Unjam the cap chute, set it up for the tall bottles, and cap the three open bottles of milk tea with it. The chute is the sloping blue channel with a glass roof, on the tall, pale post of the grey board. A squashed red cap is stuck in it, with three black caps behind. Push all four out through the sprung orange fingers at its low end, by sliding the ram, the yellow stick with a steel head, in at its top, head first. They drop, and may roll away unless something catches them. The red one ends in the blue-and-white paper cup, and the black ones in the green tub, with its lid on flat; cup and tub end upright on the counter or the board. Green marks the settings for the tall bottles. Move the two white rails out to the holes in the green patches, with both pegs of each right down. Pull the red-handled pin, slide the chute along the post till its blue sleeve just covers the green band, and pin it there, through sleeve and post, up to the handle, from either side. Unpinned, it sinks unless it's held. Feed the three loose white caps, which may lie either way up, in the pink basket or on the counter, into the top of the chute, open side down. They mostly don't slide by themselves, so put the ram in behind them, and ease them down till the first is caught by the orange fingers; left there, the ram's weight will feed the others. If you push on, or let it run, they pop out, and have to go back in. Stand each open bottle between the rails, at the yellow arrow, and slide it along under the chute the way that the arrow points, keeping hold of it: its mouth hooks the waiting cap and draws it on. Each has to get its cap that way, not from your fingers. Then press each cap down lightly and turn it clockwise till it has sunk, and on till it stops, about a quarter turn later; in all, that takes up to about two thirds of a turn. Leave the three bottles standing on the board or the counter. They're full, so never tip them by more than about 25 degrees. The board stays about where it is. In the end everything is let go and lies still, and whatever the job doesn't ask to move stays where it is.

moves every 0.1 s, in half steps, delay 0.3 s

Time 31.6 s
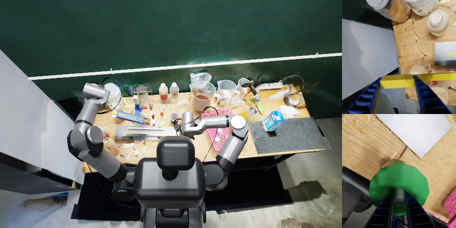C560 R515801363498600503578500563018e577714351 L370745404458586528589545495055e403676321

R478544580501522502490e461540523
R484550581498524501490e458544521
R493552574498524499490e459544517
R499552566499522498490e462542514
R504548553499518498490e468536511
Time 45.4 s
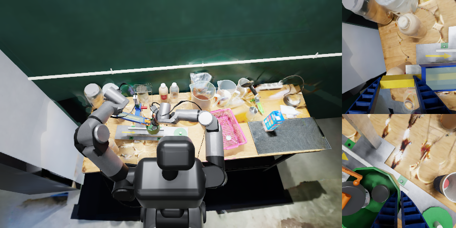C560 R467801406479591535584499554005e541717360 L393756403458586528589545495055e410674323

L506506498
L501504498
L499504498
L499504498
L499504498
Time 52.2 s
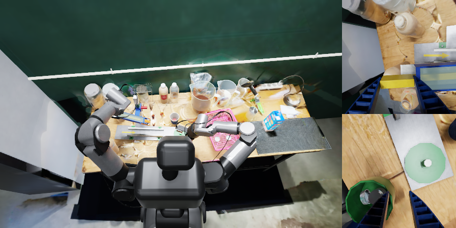C560 R516814375470595511540502592034e590721343 L394757403458586528589545495055e411674324

R476530566497504490500e438538539
R475528554496504491500e439536535
R477522537495502495500e450528523
R487514520e470518512
R496508507e489508505
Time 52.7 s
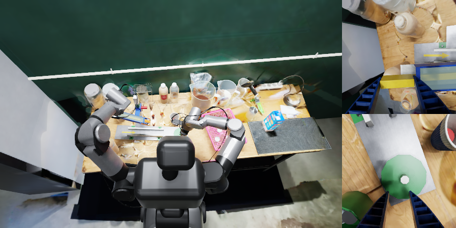C560 R512820392479597511541498591034e578728352 L394757403458586528589545495055e411674324

hold
hold
hold
hold
R499518498e494510502
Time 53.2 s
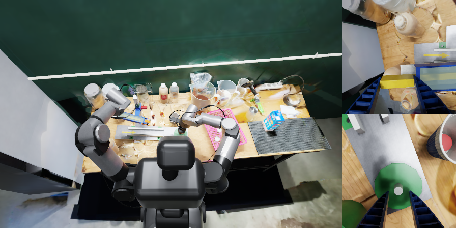C560 R509822396481598510542499591034e572732355 L394757403458586528589545495055e411674324

R498552501e488528503
R501562498e486534502
R503536495e492520500
R502508499
hold
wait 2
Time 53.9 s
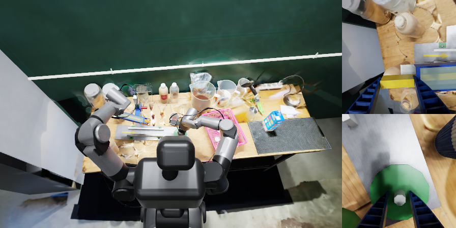C560 R509831395481598509542500591034e571736355 L394757403458586528589545495055e411674324

R499498502499500498472
R501498502499500498472
R498498501500500500486
R500498500500500500489
R500498500500500500489
R498498501500500500489
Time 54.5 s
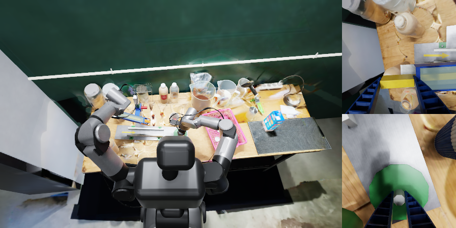C560 R509831396481598509542500591018e571736355 L394757403458586528589545495055e411674324

R498500501
R500498500
R500474500
R499450498
R501428489
R504420476
R504416470
R504416470
R504450482
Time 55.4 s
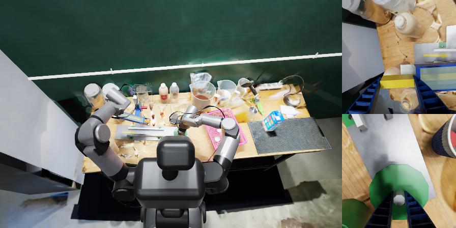C560 R509821393482598508542500591018e573731354 L394757403458586528589545495055e411674324

R501482498
hold
hold
hold
R502500493e505500497
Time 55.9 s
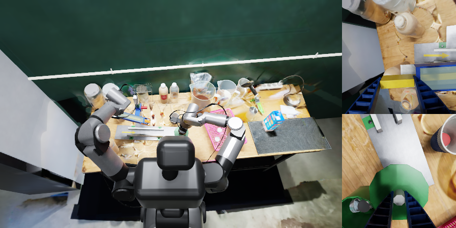C560 R510809388481598509542500591018e578724352 L394757403458586528589545495055e411674324

R507506471500498500490e516500492
R514512443499494498490e529504484
R517516417499492498490e536506478
R517516400500492500490e540504473
R516512396500492500490e540504471
R515508401498490501490e536502472
R511502418499492502490e529502476
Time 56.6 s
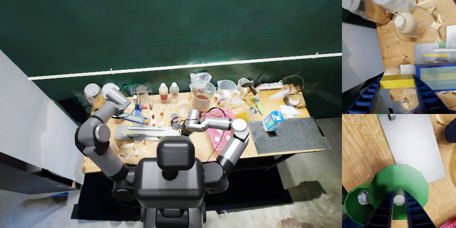C560 R513811376482598509539499592018e583724349 L394757403458586528589545495055e411674324

R507500448e519500485
R502500477e509500494
R501500496
hold
hold
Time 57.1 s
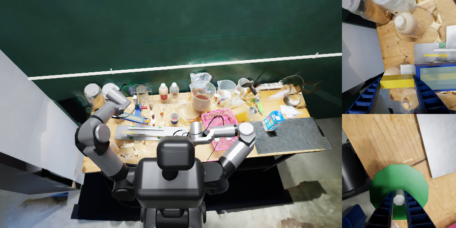C560 R516812357481598508534499594018e590724343 L394757403458586528589545495055e411674324

hold
R499514498
R499526498
R499530496
R499522498
R499514498
R499512498
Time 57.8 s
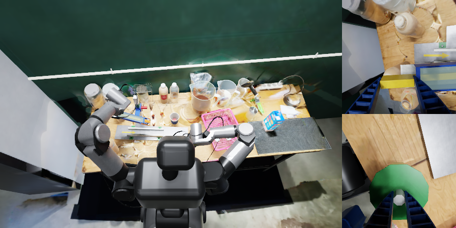C560 R516815357481598508534499594018e590726343 L394757403458586528589545495055e411674324

R499508498498498501518
R499504498498500501518
R499502498500500500512
hold
hold
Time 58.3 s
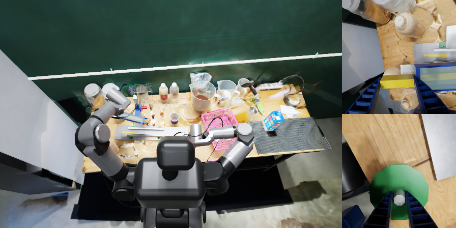C560 R516818357480598508533499594027e590728344 L394757403458586528589545495055e411674324

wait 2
R499456498
R500410500
R497432513
R497476511
hold
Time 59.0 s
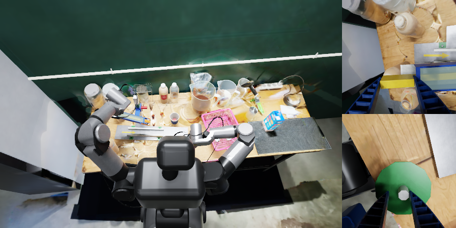C560 R516813355481598505534501594034e590726343 L394757403458586528589545495055e411674324

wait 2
L488494501
L478488502
L471486501
L471484501
L472482503
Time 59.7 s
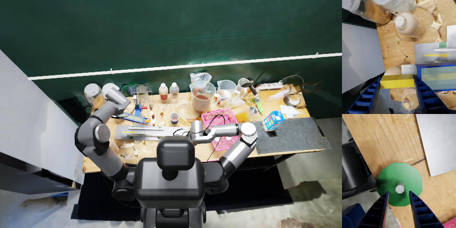C560 R516807356480598507533499594034e591721342 L393757403458586528589545495055e411674324

L472482503
L474484503
L478486502
L478486502
L474484503
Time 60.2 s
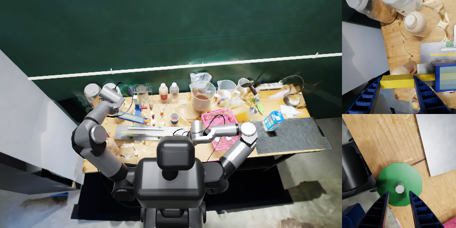C560 R516807356480598507533499594034e591721342 L386753403458586528589545495055e407675322

L472482503
L474482503
L474484503
L474484503
L474482503
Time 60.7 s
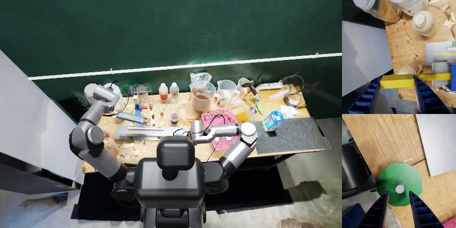C560 R516807356480598507533499594034e591721342 L380750404458586527589545495055e404676321

L478486502
L478486502
L476486502
L474486503
L473488501
